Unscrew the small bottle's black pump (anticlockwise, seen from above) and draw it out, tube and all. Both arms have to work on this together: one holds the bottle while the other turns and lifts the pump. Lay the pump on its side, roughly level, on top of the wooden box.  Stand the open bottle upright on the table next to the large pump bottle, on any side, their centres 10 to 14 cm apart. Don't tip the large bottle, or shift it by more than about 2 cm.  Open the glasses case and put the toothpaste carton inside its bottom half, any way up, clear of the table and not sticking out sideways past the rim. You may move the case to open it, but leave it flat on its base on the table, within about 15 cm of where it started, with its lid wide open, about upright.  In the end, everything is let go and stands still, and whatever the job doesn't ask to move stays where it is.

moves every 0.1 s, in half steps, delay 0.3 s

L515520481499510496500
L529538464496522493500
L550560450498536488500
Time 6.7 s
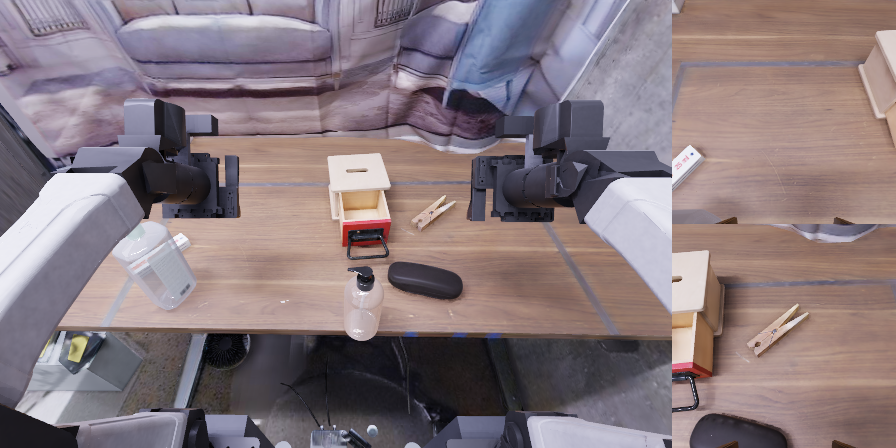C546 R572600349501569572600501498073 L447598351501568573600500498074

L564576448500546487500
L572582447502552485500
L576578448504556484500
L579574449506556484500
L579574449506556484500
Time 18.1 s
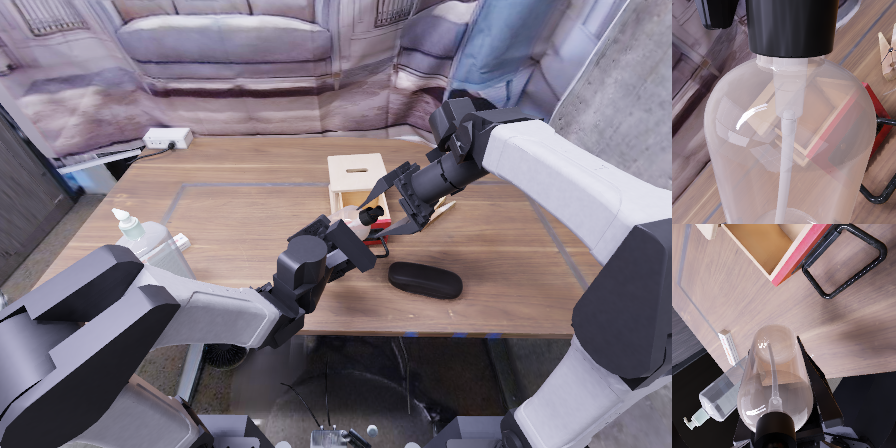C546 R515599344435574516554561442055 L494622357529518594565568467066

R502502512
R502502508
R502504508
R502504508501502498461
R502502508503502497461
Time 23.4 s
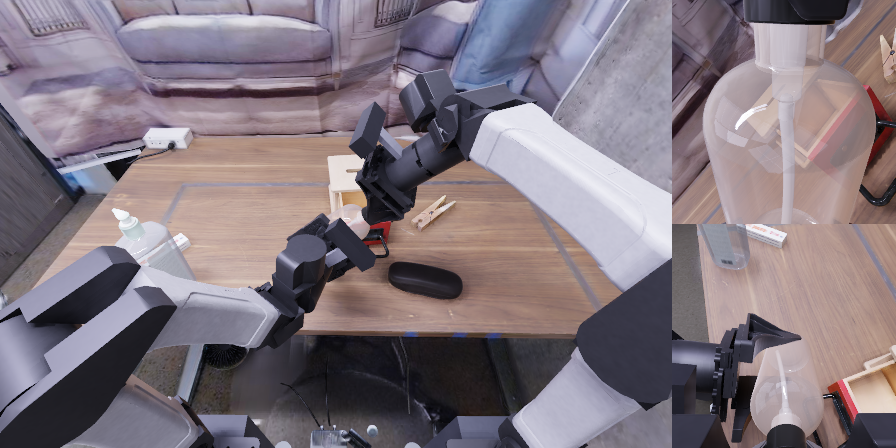C546 R517597347435573521526495596027 L494621357529518594566568467066

hold
R508478506507498502490 L485528500495500504490
R519456513515496502490 L471554500490500509490
R530442510525484499490 L459574502488502510490
R539432505534474494490 L448582501490502507490
R547424509543466491490 L444586502490504507490
R548428515547464488490 L446580501493506504490
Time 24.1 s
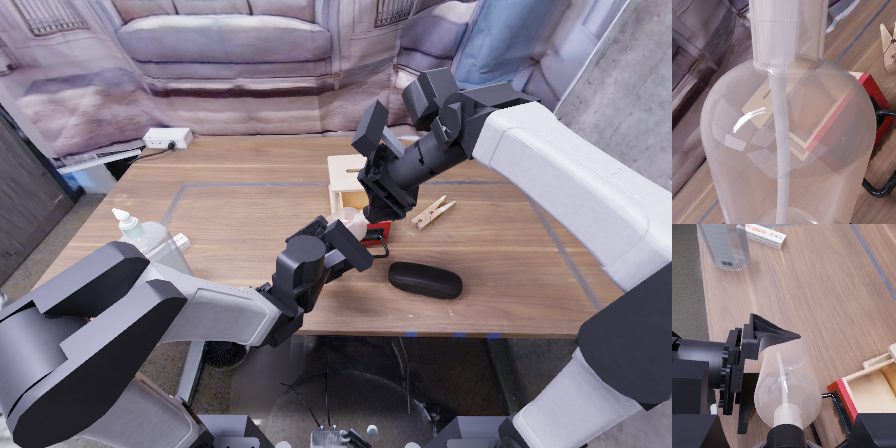C546 R518596346435573521526495596027 L492625358528520594565568466066

R546434515548460486490 L449576503494506502490
R548440513547460484490 L449574505494506500490
R540482509522478491490 L455532503503494489490
R535524504494496495490 L456498499508482479490
R521554527482512503490 L449490490506468471490
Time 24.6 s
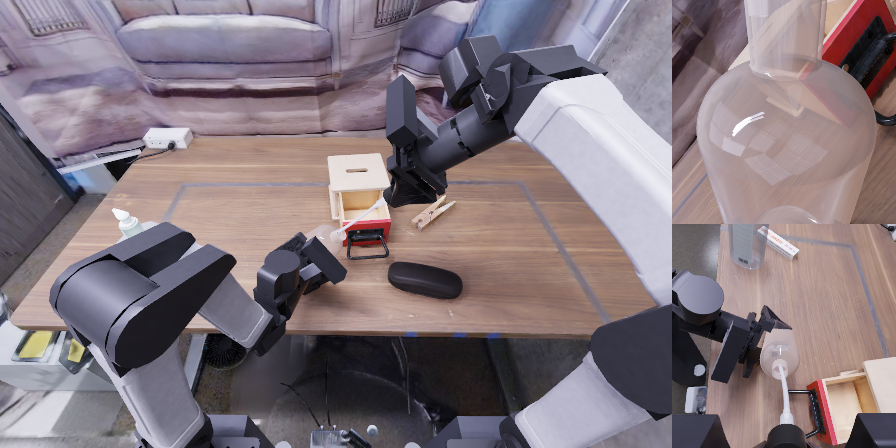C546 R526582345432570522504474596027 L479642362527524593563569464066

R512570553478520511490 L441482492506460463490
R507574573479526515490 L433476493506452458490
R506576577478530517490 L427474493508448456490
R504584578476530518490 L427470493512446455490
R506588577472532517490 L427462493515446454490
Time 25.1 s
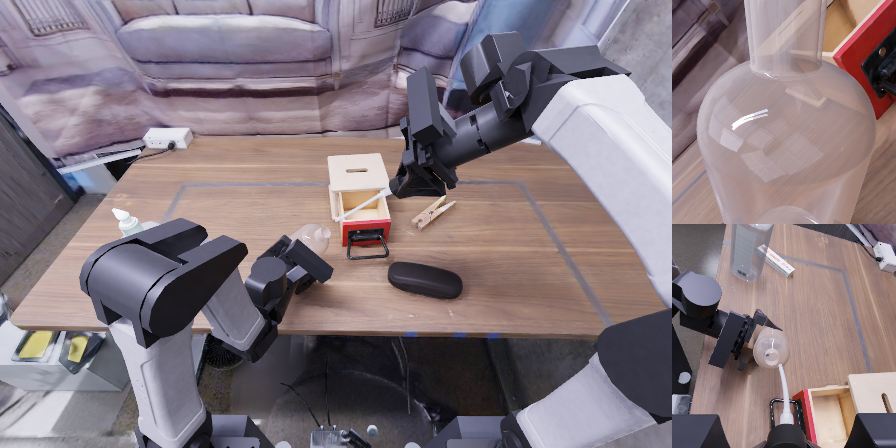C546 R526582350425560525508470595027 L472641362517517597575562476066

R506590577470532517490 L426460491517446453490
R507592581470534517490 L426458489519448453490
R507594581470534517490 L428454488523448451490
R510598583470536519490 L427454486523448451490
R511598585470536519490 L428456482525450451490
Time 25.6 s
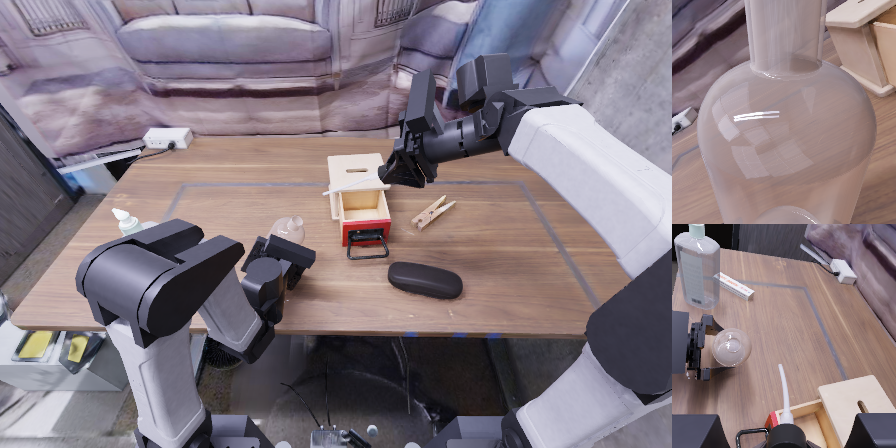C546 R523588366418545536526474593027 L461641361492514599589546500066

R511600585468538520490 L425454480527450450490
R510600589469538522490 L425456479528450452490
R513602592471538521490 L425456479529450452490
R516604595471540521490 L426466476528450452490
R517606599471542521490 L425478472526452455490
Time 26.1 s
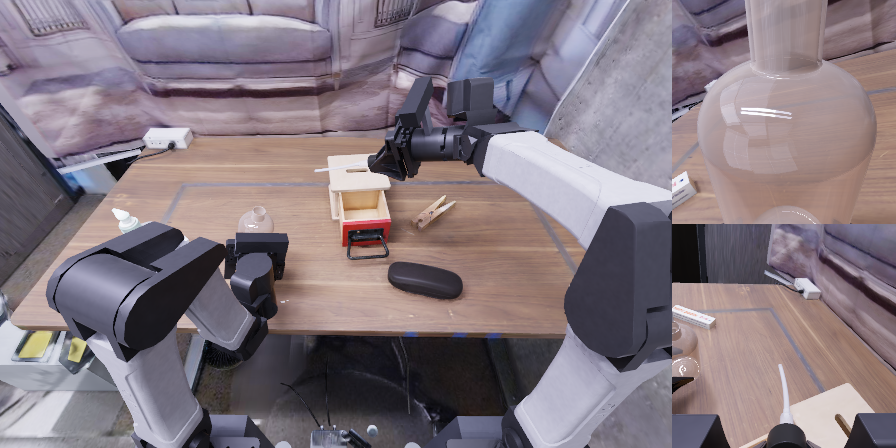C546 R520592381416531545541480589027 L451637359470511595593528526066

R520606603473544521490 L441508472515462466490
R519604605473544523490 L460534470504472480490
R518604601475542522490 L476552474500482487490
R517598599480540523490 L479564479499486490490
R518592580486534517490 L484530488509488489490
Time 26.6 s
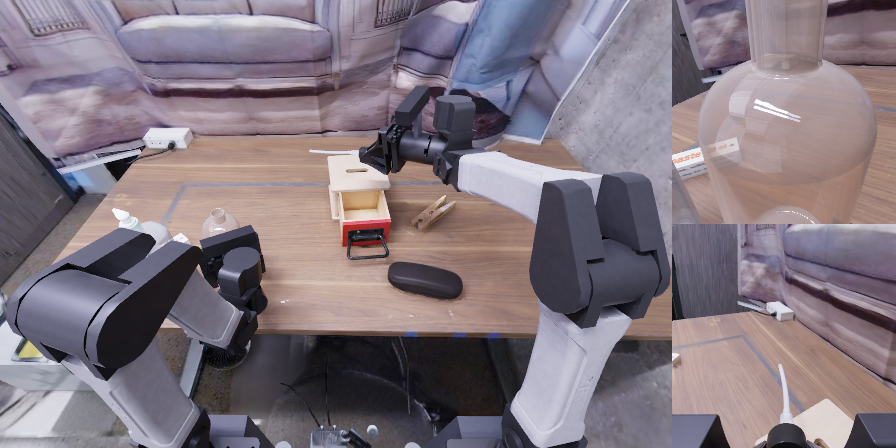C546 R516599398419514556556492583027 L439639355448515584586508551066

R521586563492530509490 L487492498519490488490
R521576548495524504490 L488492495512492492490
R522578539494522502490 L489492493508492493490
R523578535491520498490 L489492493508492493490
R524576531489520497490 L489492493508492493490
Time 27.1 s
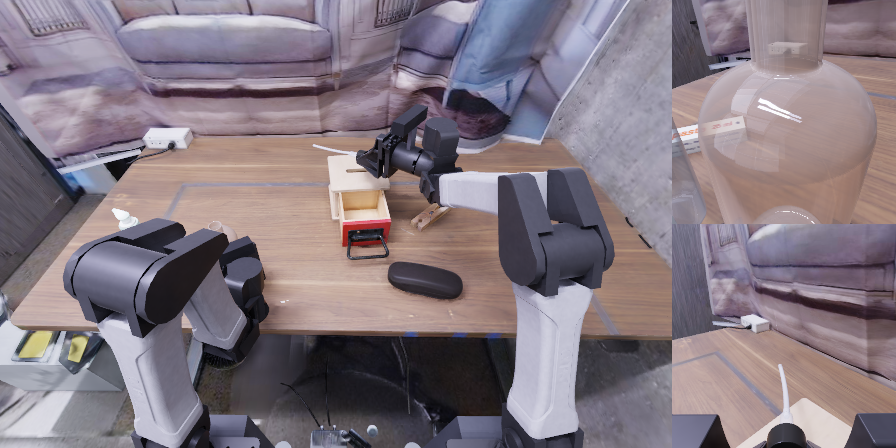C546 R516607408423505564564499577027 L438645355446515583584505553066

R525576528487518498490 L489492493508492493490
R524574526487518498490 L489492493508492493490
R523578527484518496490 L490494495507494494514
R522578525484518496490 L493494496505496496510
R522578525484518496490 L496494499503498497508
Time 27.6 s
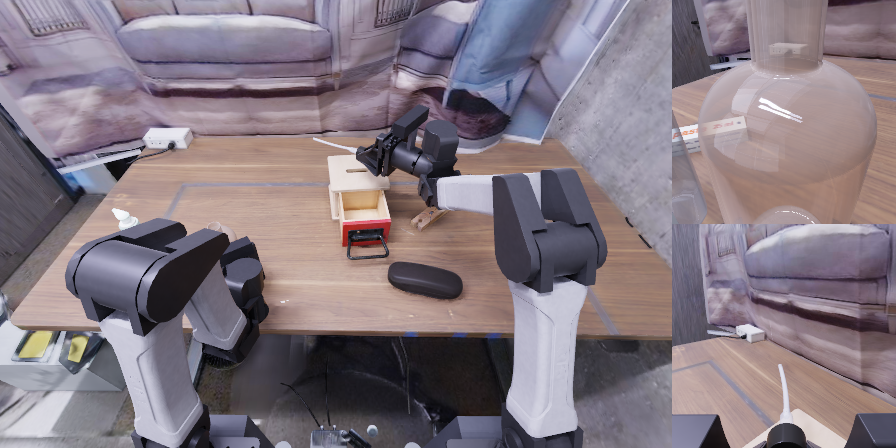C546 R516606409424500565565497576027 L438645354446515583584504554066

R523580527484518496490 L500496500
R519570523486516496490 L500496500
R515548516491512497490 L500496500
R511516509498508499490 L500494500
R506496505 L501494502
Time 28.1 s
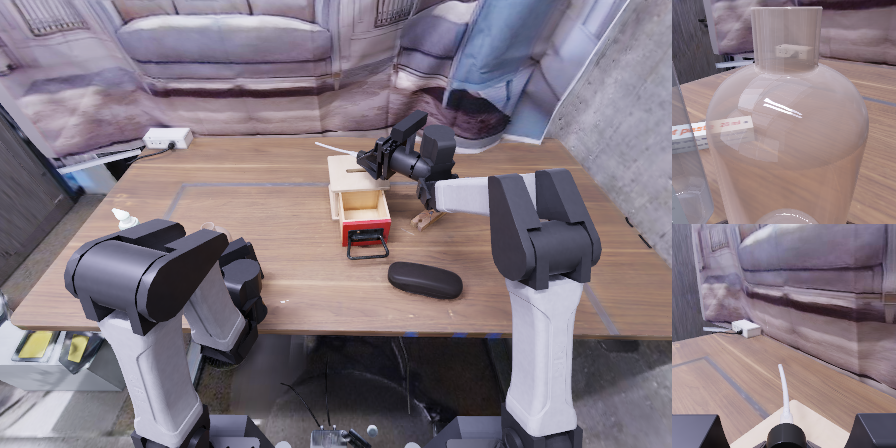C546 R517611411426503567567499574027 L437645354444514582583501556074

R502494501 L501494502
R500494500502500499540 L516486485504500499500
R500494500502500499540 L531478466508500498500
R499494498502500499535 L543470454511500495500
R499494498502500499513 L546468451513498494500
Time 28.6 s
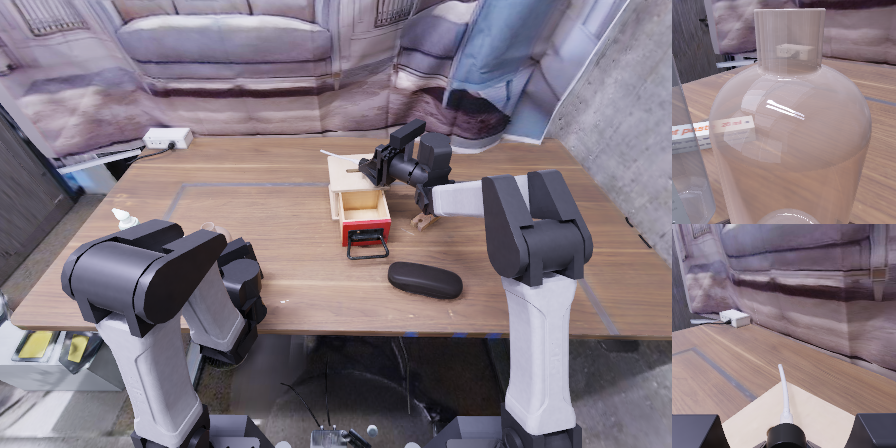C546 R518616412429506570570501571036 L436644353444515581582501557074

R501476498504500501500 L537448462516496489500
R503456497506500500500 L529432472521494485500
R505440494508500500500 L523414481523494485500
R506420492509498502500 L523414481517496487500
R508410491511498501500 L512450486505496496500
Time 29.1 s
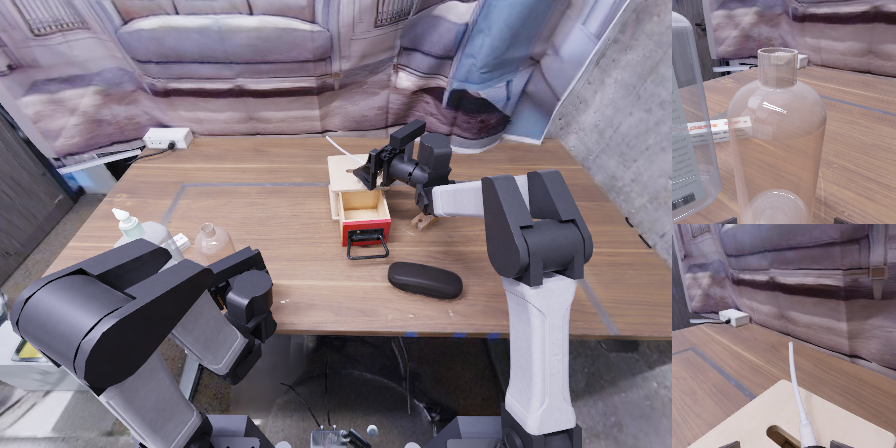C546 R518617412429506570571502571070 L445635345446510583583494555074

R508404491511498501500 L510472497501496498500
R509410495511500501500 L506498500495498504500
R510416497511500501500 L508502500495500504500
R510416499511500501500 L509500502495502504500
R511414501513500502500 L508504500493502504500
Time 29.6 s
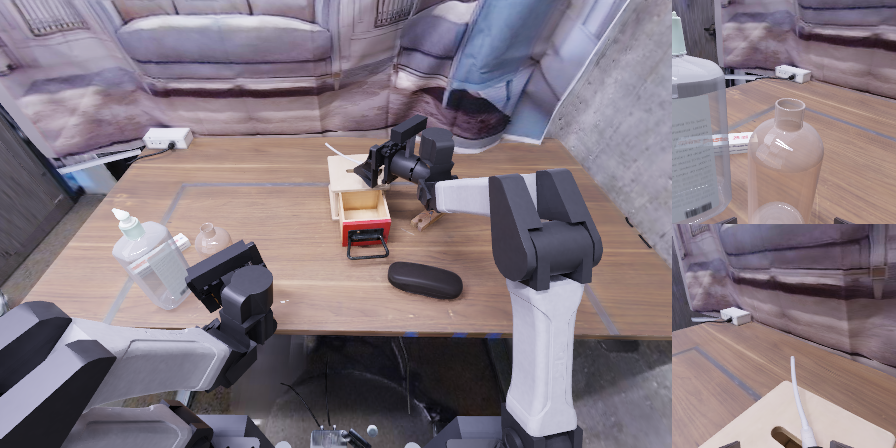C546 R519614411429509570571503571070 L446628340444511582582493557074

R511410503515500502500 L509500503495502504500
R511412503515500502500 L512496505
R509416503515500502500 L512494507498502501500
R508420506515500502500 L512494507
R508424506515500502500 L514488511
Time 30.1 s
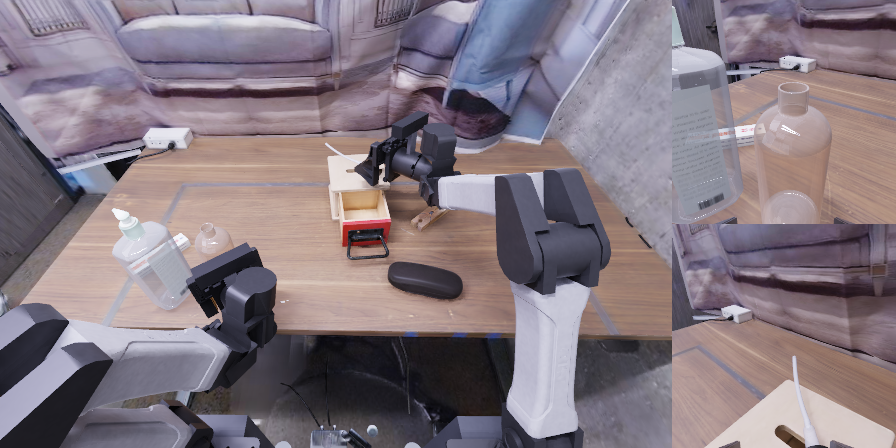C546 R519612409430512570571505570070 L445631339443514581582500557074

R508424506515500502500 L514484512507502496500
R507426504515500502500 L514484512505502496500
R507432502515498502500 L514486512506502498500
R504452501511498501500 L514486512506502498500
R500482500 L514488511
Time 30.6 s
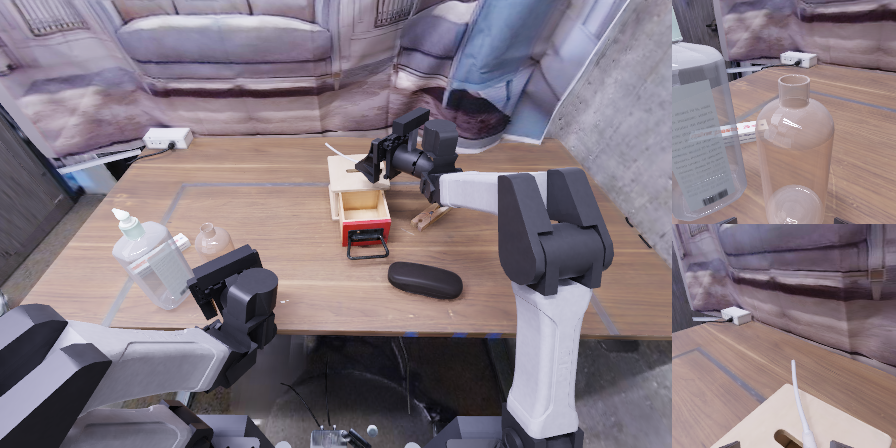C546 R520608410430510571571504570070 L444632338443515581582503557074

R498508499 L506498505
R495520497
R498520499 L500504500
R498518499
R498518501
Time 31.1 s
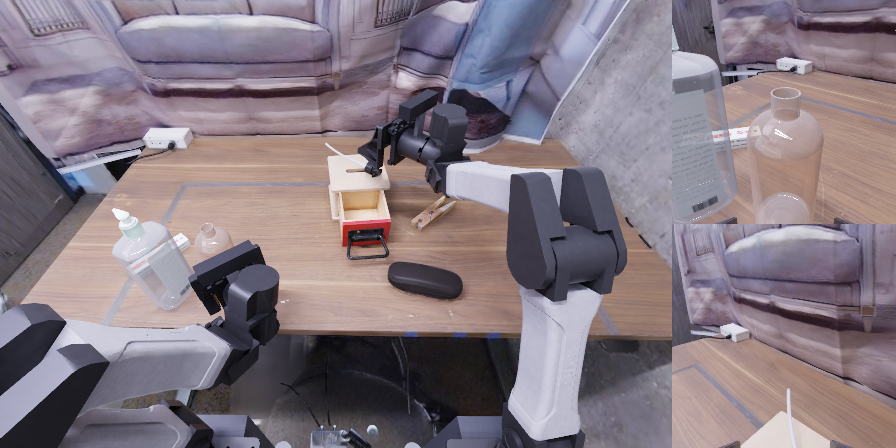C546 R521599410429505571571500571070 L446630340444513582582499557074

R498518501
R498518501
R500518500
R500518500
R512504486503496491500 L494470502507502494490
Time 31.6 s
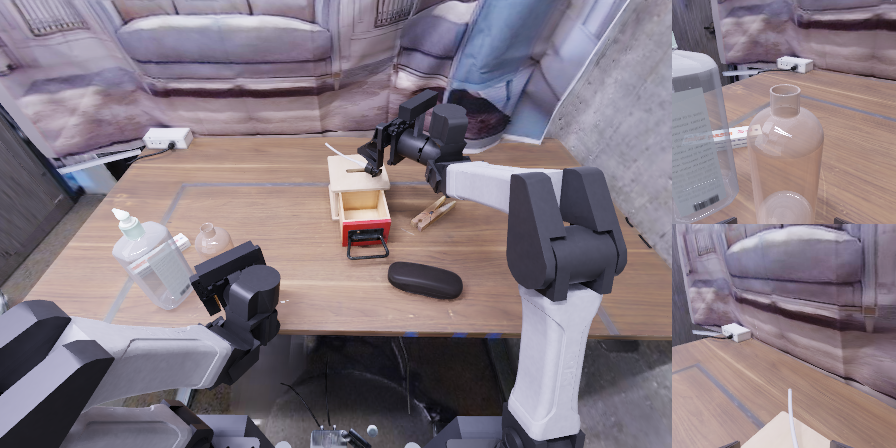C546 R520599410429505570570500571070 L446630339444514582582500557074

R522490470509490483500 L488442503514506490490
R536494454507486475500 L473426493506512492500
R544480443508484471500 L458428483492518500500
R542472437508482471500 L451448475478522509500
R539474434508480471500 L455460474472526512500
R537486435505482474500 L458476471465528515500
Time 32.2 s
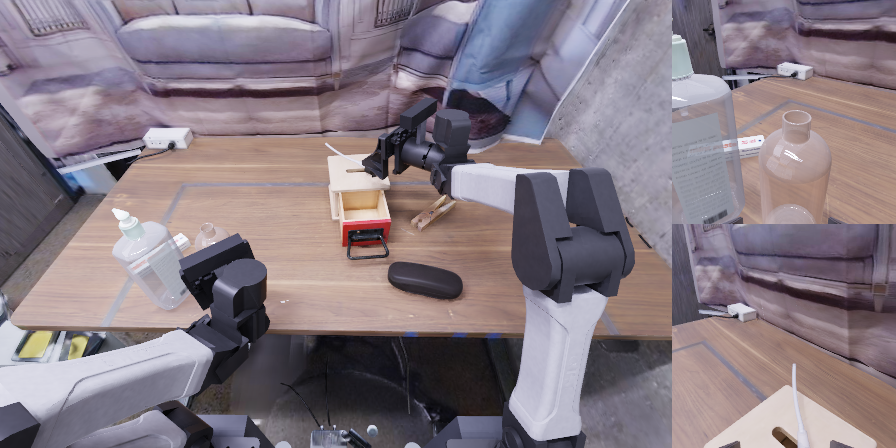C546 R524606406427515567567498574070 L442623338445515582583500556064

R539500436503482474500 L457486469461530516500
R542506437503484476500 L455490469460532514500
R542506437503484476500 L454492470460534512500
R542504439504484478500 L452494472462540511500
R543500441506484479500 L451496475463544509500
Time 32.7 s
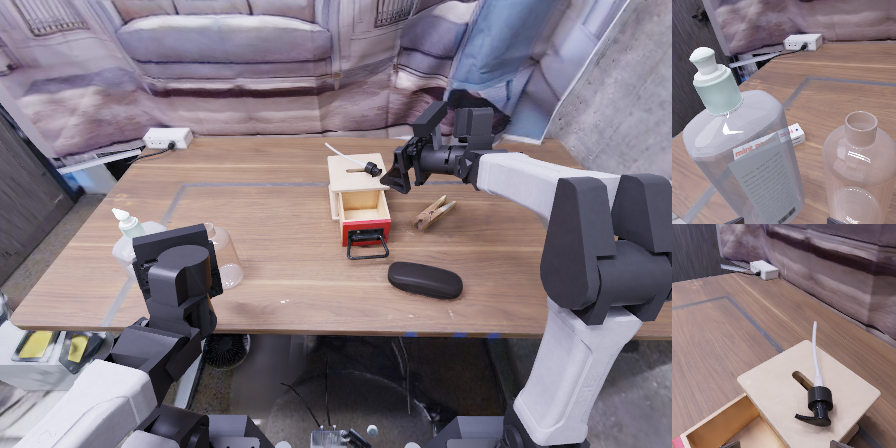C546 R533610391424535555557494582070 L426618328449534579586524545064

R544500443506484479500 L451496481467548508500
R544504443506484479500 L453496489470554505500
R544506443506484479500 L452496500473556502500
R544508443506484479500 L450500507477558501500
R544510443506484477500 L448500513484558501500
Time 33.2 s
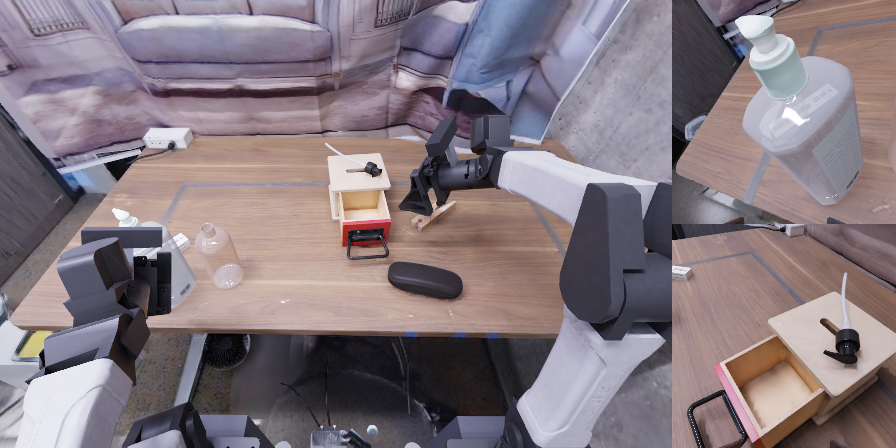C546 R541616379425549545549495587070 L411617319454551573588537530064

R544512445505484475500 L444496515490556501500
R546514443504484472500 L440492522494554500500
R549518441503484468500 L437492525494550502500
R551522441502484464500 L434496530496550499500
R553524440499484463500 L432500533498546499500
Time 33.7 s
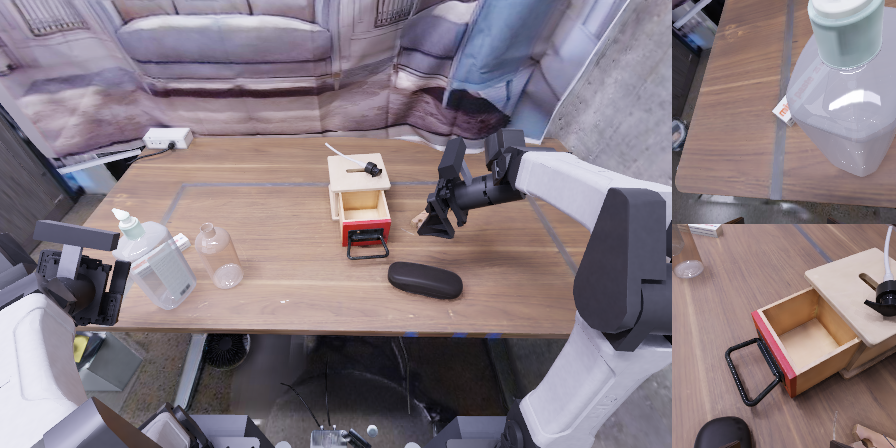C546 R550622364427561531538498592070 L393619318476567570594535498064

R554526436497484461500 L433506541496546495500
R557526433496484459500 L439512547498544492500
R545516447497488470500 L451520560495544485500
R530504462496492478500 L464526567496542478500
R520498482500496485500 L485532575496538474500
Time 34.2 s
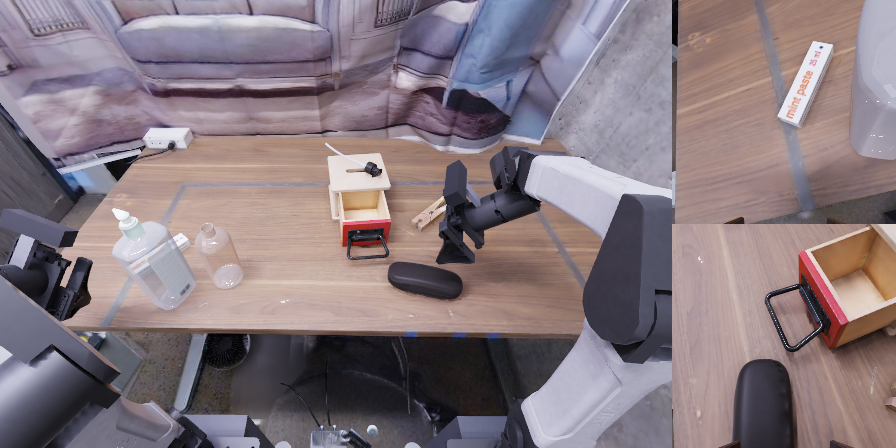C546 R557629349437575517527501596070 L378622325501573568592526470064

R514494492503498491500 L504534582498536471500
R512492497504500493500 L517530585498530471500
R511492495504500493500 L515526577501522477500
R512492497504500493500 L513518559503514482500
R510492497505500494500 L519514542500510479500
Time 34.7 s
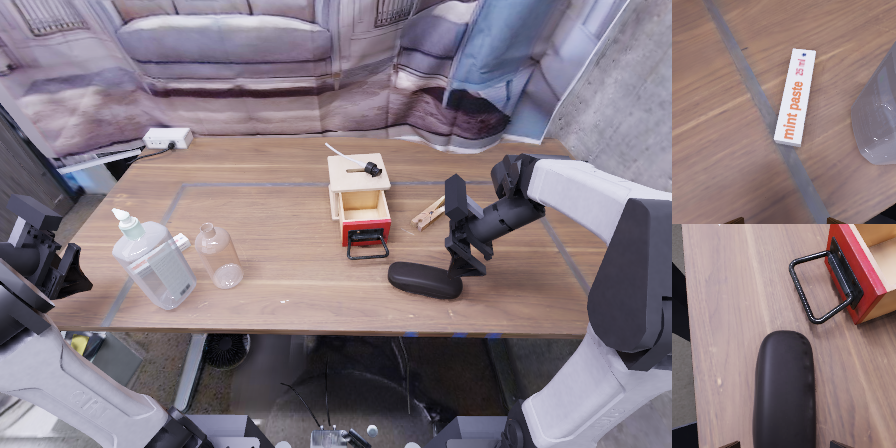C546 R559631345441580513524502597070 L374628337529576558586506449064

R507492496 L524512531498508478500
R505496496 L523514529498508480500
R503500497 L524516524498506480500
R501502498 L521512521499504484500
L518512518497504484500
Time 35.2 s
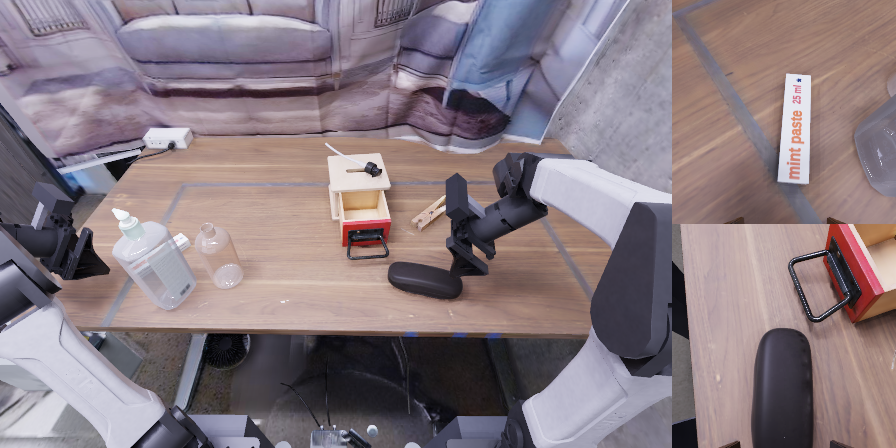C546 R560629345443581514523500597070 L376632348543573553580496441064

L517508514498502486500
L515510514498502486500
L517510514498502486500
L514510512498502486500
L513510509499502490500
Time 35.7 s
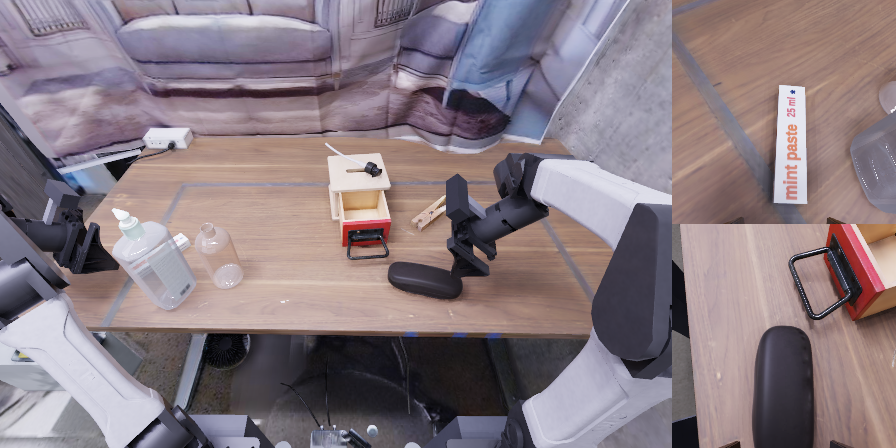C546 R561630345443581514524500597070 L379634352550571550578488438064

L509508503500500492500
L509506502500498492500
L506504500500498492500
L506504500500498492500
L506506500500498494500
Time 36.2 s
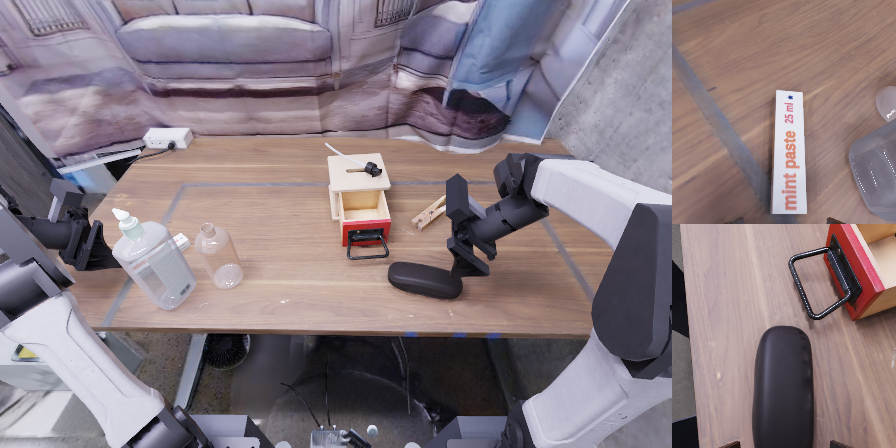C546 R561629345443581514524500597070 L380634353553570548576485437064

L504504499
L503502497
L503504497
L503504497
L503504497
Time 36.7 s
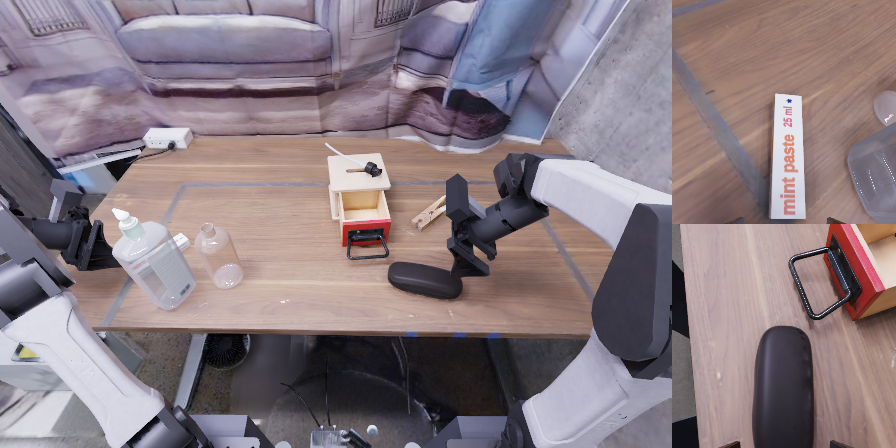C546 R561629345443581514524500597070 L380635354555568549576484437064

L503504495
L503502495
L501502498
hold
hold
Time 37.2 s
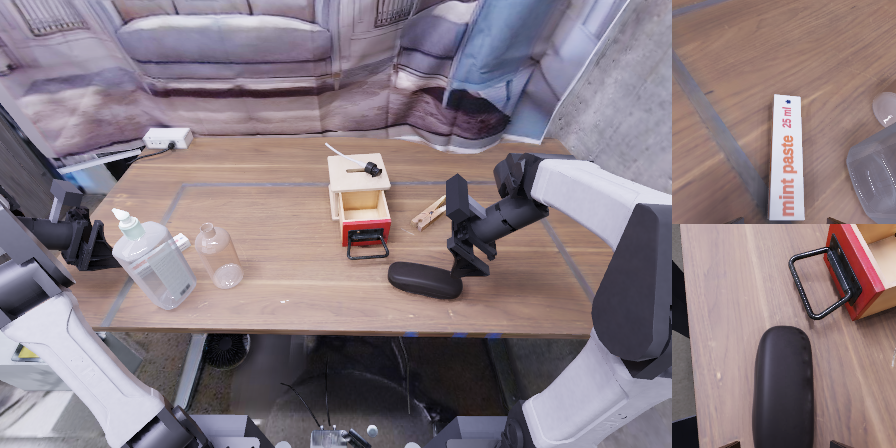C546 R561629345443581514524500597070 L381635354555568549576483437064

hold
R500500500500500500495 L521510502494500495500
R500500500500502500495 L543524506490502488500
R500500500500502500507 L548530515491502492500
R500500500498500501513 L542530529
R487520483490502501500 L534528530
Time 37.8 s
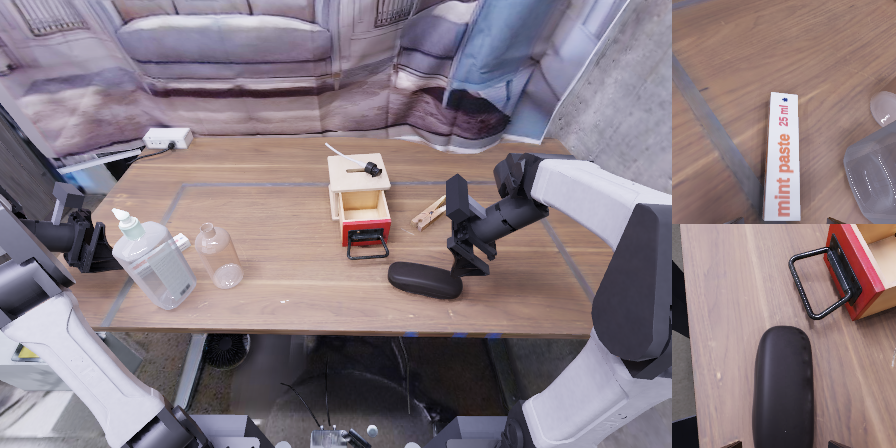C546 R561630345443581514524500597062 L384637353558567546575478438064

R472540469484504501500 L529522527
R463554473484504501500 L526518526
R459554496493504498500 L528518525502496499500
R471534507 L522506517
R476534503495504497500 L512502519505500503500
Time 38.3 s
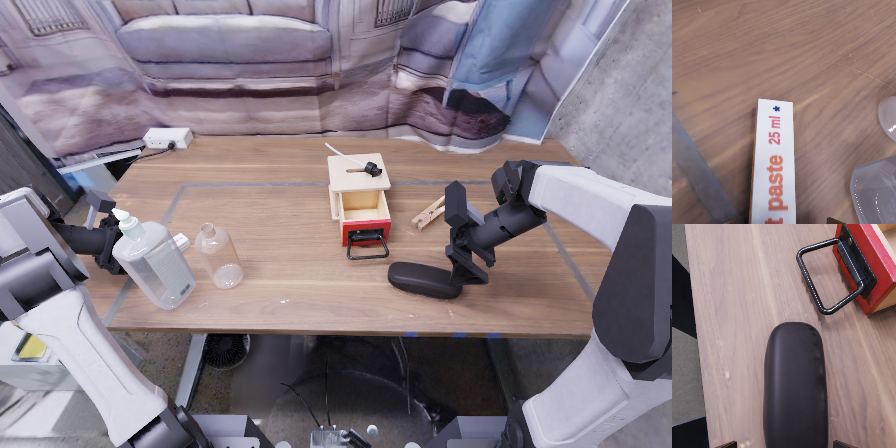C546 R560633341443581511525505597075 L390646358559568544574477437064

R479536508 L505502525508502506500
R479538508497502497500 L502502527509504508500
R479538508497500497500 L503502524509506508500
R483538507 L506502519506508507500
R486536508495500497500 L506502519506508507500
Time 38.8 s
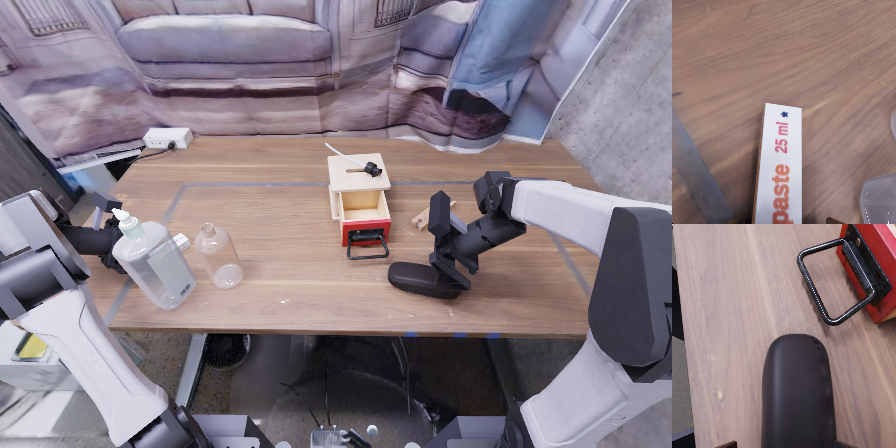C546 R554639343443581514526502596075 L391647360557567548577478440062

R486536508497500497500 L506502519506508507500
R486536508 L506502519506508507500
R485536506497500497500 L507502517506508507500
R487536506 L501500504
R490532501494500495500 L493500498
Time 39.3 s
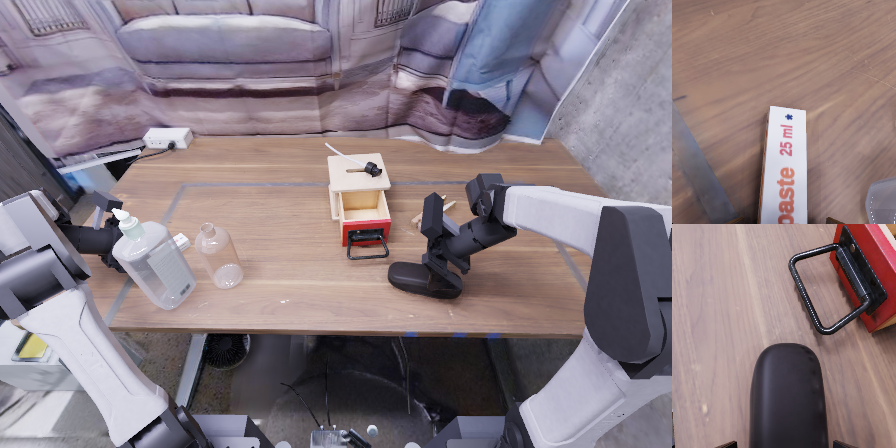C546 R552641346442580517527499596075 L391647361556567548577479439063

R493528498493500496500 L493500496
R495526497493500496500 L493500496
R495526497493500496500 L493500496
R495526497493500496500 L493500496
R495526497493498496500 L494500495
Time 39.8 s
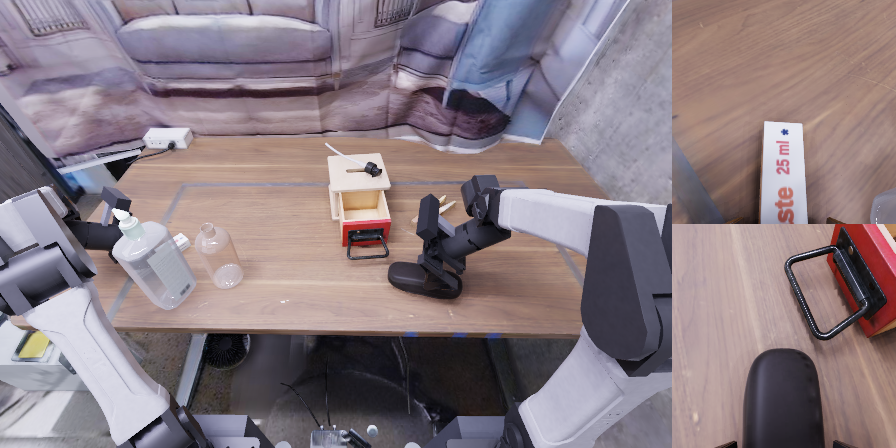C546 R551642347443580518527498596075 L393648363557567547574482436063

R495520497495498497500
R498510501
hold
hold
hold
hold
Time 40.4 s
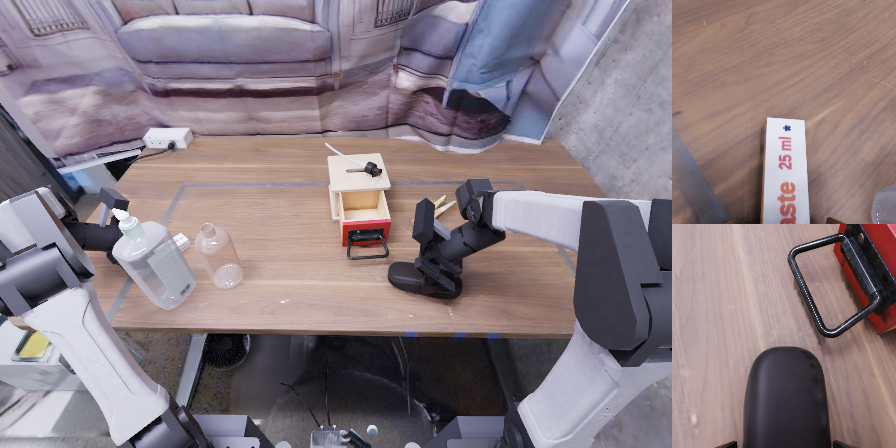C546 R550645347444581515526500596075 L392648363556567548575482436063

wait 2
R498500501500500500495 L500500500500500500495
R498500501500500500495 L500500500500500500495
R500500500500500500490 L500500500500500500490
R499500498500500500490 L500500500500500500490
R499500498500500500490 L500500500500500500490
R500500500500500500490 L500500500500500500490
R500500500500500500495 L500500500500500500495
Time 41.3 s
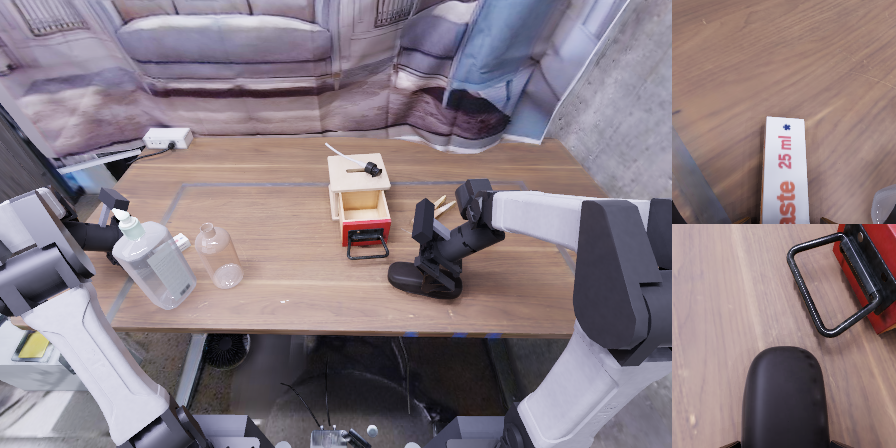C546 R550646347444581516527500596068 L392648363556568548575482436044

R500500500500500500495 L501498502500500500490
R500500500500500500495 L501498502500500500490
R500500500500500500505 L501498502500500500490
L501498502500500500490
L501498502500500500495
